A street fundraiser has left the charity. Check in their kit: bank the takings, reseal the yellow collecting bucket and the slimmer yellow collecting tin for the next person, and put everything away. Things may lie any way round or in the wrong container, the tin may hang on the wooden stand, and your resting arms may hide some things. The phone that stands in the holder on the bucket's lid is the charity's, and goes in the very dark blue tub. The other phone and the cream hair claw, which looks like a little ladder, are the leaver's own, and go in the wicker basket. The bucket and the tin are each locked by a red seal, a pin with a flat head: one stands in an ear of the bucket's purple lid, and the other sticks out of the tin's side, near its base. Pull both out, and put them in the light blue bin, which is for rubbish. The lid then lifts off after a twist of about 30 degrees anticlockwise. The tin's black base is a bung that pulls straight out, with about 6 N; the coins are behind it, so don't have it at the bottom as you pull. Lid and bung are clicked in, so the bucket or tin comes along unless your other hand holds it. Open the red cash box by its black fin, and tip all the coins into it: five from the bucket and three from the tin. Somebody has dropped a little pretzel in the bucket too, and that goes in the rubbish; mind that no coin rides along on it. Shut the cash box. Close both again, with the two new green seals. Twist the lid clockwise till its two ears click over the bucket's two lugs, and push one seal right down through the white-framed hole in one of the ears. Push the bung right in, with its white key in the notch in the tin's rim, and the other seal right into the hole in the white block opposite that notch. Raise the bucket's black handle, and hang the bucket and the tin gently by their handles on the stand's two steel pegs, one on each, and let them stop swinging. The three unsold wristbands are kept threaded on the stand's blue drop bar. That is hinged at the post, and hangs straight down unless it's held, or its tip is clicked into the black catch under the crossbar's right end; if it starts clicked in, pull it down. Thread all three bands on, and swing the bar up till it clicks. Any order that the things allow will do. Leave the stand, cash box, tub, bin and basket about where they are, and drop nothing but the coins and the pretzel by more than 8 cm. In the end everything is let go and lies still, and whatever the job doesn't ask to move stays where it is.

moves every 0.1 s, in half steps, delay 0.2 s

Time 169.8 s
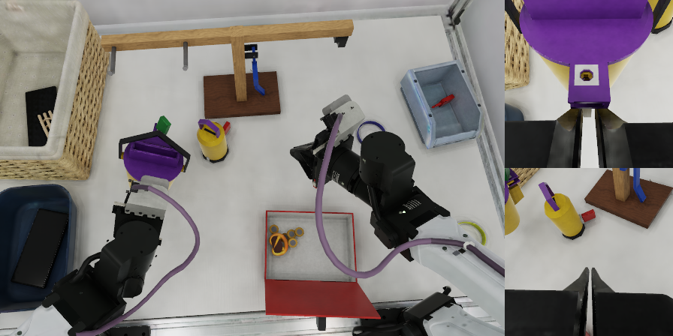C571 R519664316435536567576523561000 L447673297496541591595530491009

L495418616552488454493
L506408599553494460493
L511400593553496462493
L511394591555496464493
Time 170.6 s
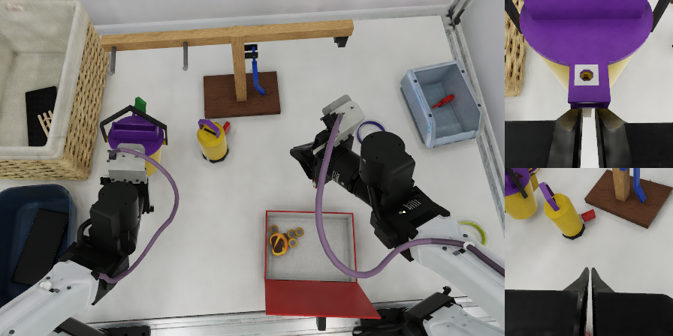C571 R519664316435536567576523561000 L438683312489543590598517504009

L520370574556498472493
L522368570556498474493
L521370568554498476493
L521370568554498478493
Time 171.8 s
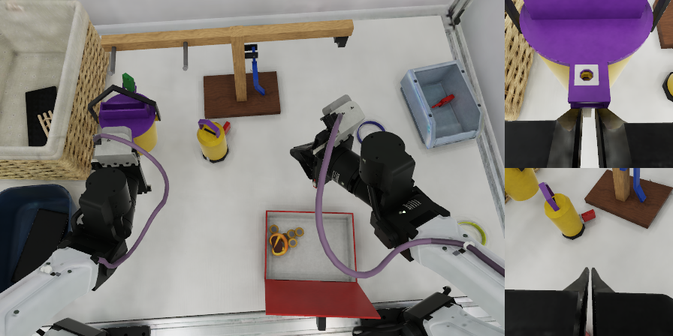C571 R519664316435536567576523561000 L437676320489532594599507509009

L510442531529500490493
L510442529529500490493
L510444529529500490493
L510444529529500490493
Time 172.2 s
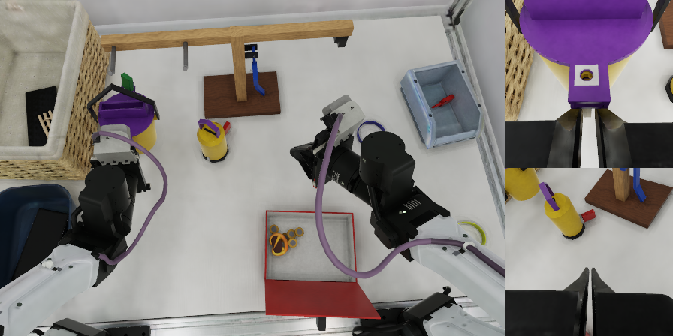C571 R519664316435536567576523561000 L436677321488533594599506510009

L508446527527500492493
L508452523523500494493
L507458519521500494493
L505466514516500495493
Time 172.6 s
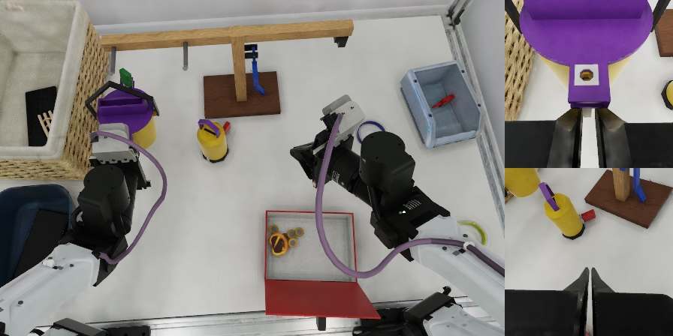C571 R519664316435536567576523561000 L437676322489530595599505510009

L503476508512500497493
L502486504506500498493
L502496502
L500500498
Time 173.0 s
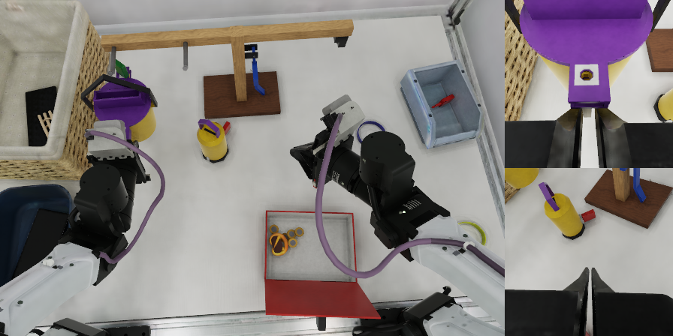C571 R519664316435536567576523561000 L437671325489522597599501511008

hold
hold
hold
hold
L500504498
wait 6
L497502510
L496502524
L497500536
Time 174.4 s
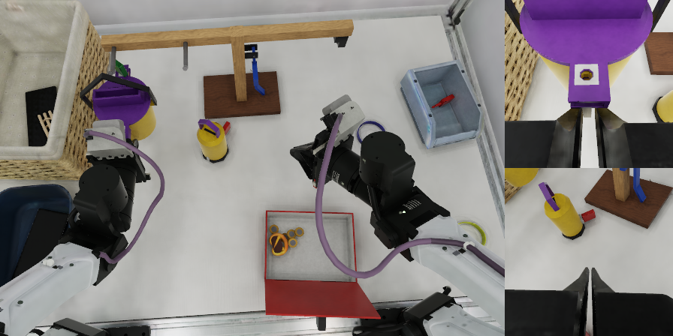C571 R519664316435536567576523561000 L437670325489522597599501511008

L497502542500502500493
L493502542
L495500540
L497494542
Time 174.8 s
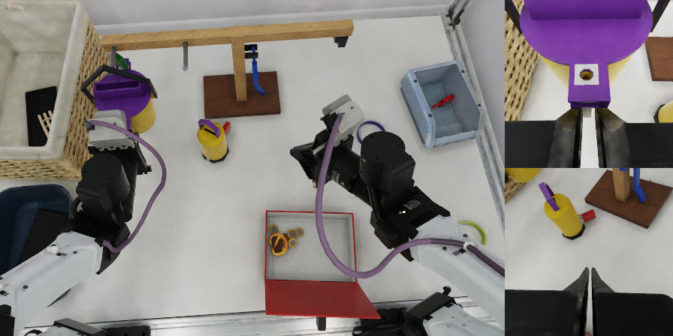C571 R519664316435536567576523561000 L437670329488522597599501512008

L498492544
L498492544
L496496544
L495512532
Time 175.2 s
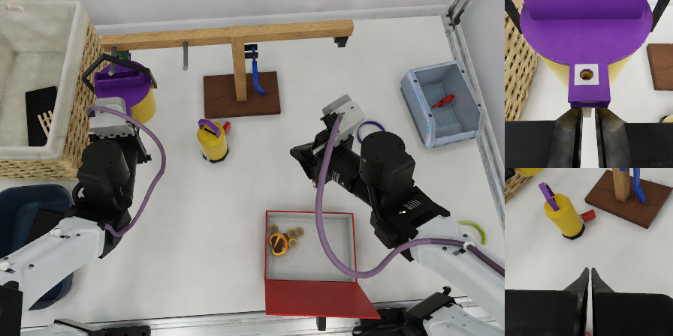C571 R519664316435536567576523561000 L437670335488523597599500512008

L496524520
L497524510
L498520506504504500493
L498516504506504500493
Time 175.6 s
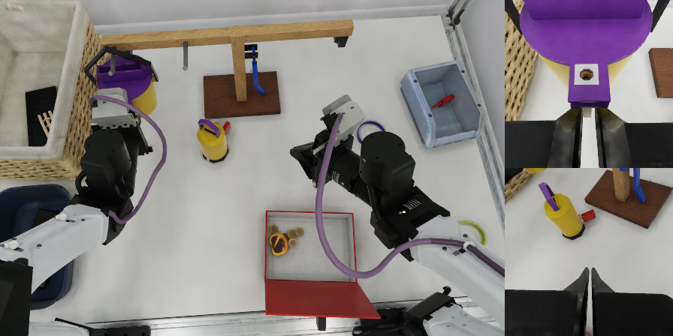C571 R519664316435536567576523561000 L436672339488524596599500512008

L496516504506504500493
L494522500
L492526495
L493526493
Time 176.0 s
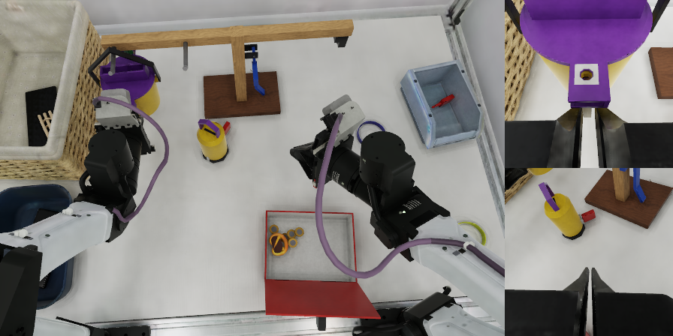C571 R519664316435536567576523561000 L437675340489523597599500511008

L493528491
L493530491
L493526489
L493520489
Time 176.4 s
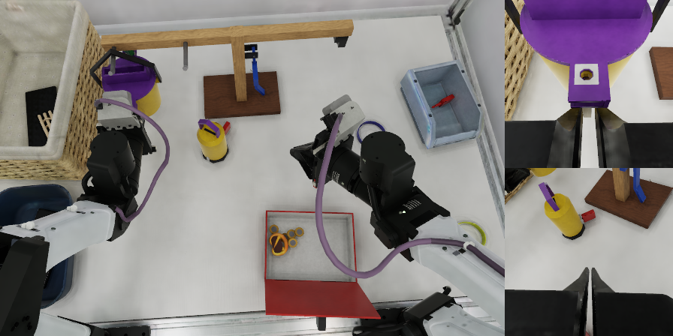C571 R519664316435536567576523561000 L437677341489522597599499511008

L493516489
L493516489
L493516489
L493516491
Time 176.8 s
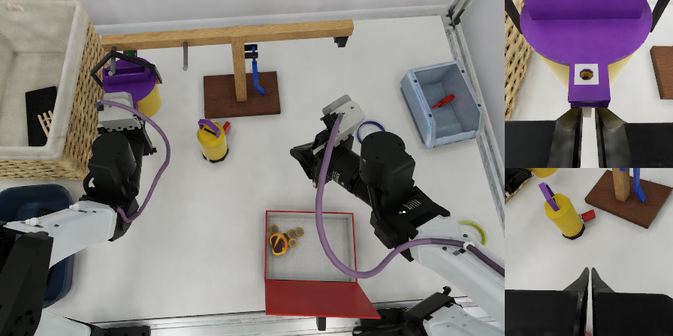C571 R519664316435536567576523561000 L437677341489522597599499511008

L496512494
L496510496
L498510496
L498510496
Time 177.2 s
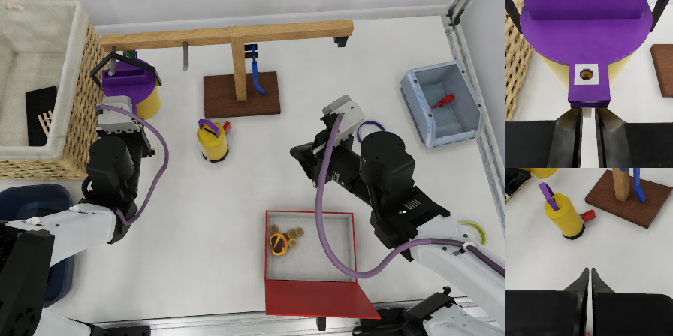C571 R519664316435536567576523561000 L436678340491520597600500510008

L498510496
L498510496
L498510496
L498510496
L498510496
L498510496
L498510496
L498510496
L498508496
L500508496
L500508496
L500508498
L500508496
L500508496
L500508498
R496510480497490488500 L500504498498498500493
R489520457494480475500 L498500500
R487530437489470465500
R480536424487462459500
R480534422488458455500 L498500500498498500525
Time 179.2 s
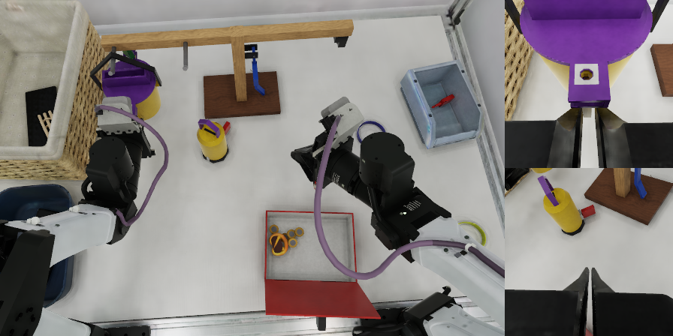C571 R519666313435539565575521563000 L436678340491520598600500510008

R482536420488458455500 L498500500498498500525
R483538416486456453540 L500494480498498500522
R487538415486456453540 L503482464
R489538417486456453540 L506472448506500498500
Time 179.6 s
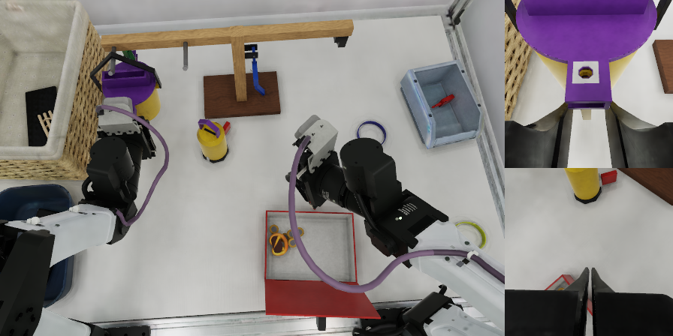C571 R516670303434555551566511574003 L436680340490523597600501510031

R492544419486458451527 L510458445510500497500
R496548423486462453523 L516454451512502497500
R500546430486466455513 L517460457510502497500
R503536442489472461500 L515468463508502497500
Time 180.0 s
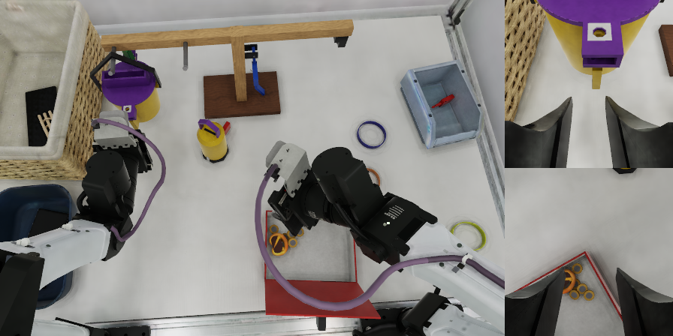C571 R513674292436569534551505586057 L435679331489525596599502511032

R505522460492480471500 L512474477506500496500
R505518468494482475500 L511480489506500496500
R504514472494484477500 L512482499506500496500
R500514472494484479500 L512484501506502496500
